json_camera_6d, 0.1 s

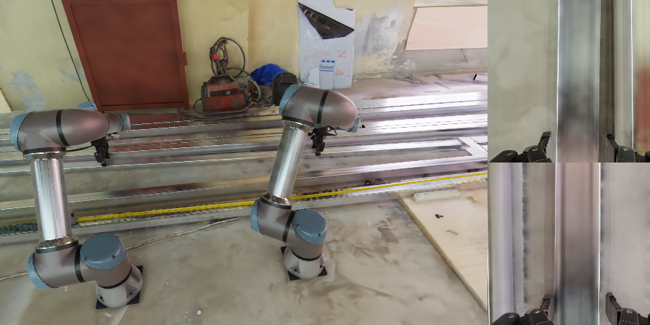R 392 -64 1647, 0 78 63, 10 62 -77, 61. L -708 -8 1559, 0 79 61, -10 -61 78, 60. Camera 1003, 0 -78 -62
{"right": {"position": [0.392, -0.064, 1.647], "rotation": [0.995, -0.068, 0.080, 0.105, 0.623, -0.775], "gripper": 0.061}, "left": {"position": [-0.708, -0.008, 1.559], "rotation": [-0.995, 0.067, -0.079, -0.103, -0.611, 0.785], "gripper": 0.060}}

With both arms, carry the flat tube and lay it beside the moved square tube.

{"right": {"position": [0.390, -0.064, 1.652], "rotation": [0.994, -0.066, 0.081, 0.105, 0.623, -0.775], "gripper": 0.060}, "left": {"position": [-0.708, 0.002, 1.568], "rotation": [-0.995, 0.067, -0.079, -0.103, -0.612, 0.784], "gripper": 0.060}}
